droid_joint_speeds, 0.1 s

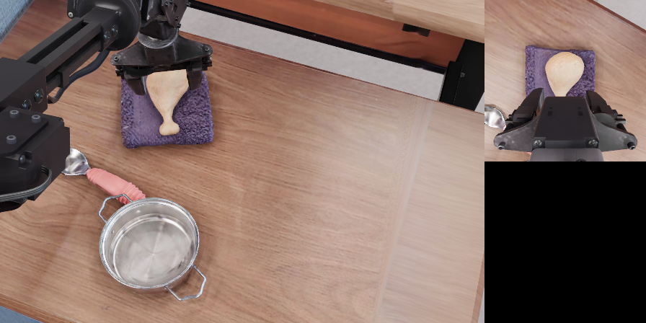R joints 7 27 -3 5 54 -27, 416 49 77, 19 8 -98, 47 -88 2, 49. Camera 29 -187 620, 50 19 -85, 36 -93 0

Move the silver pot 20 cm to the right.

[-0.18, -0.32, 0.55, -0.02, -0.03, -0.51, 0.28]
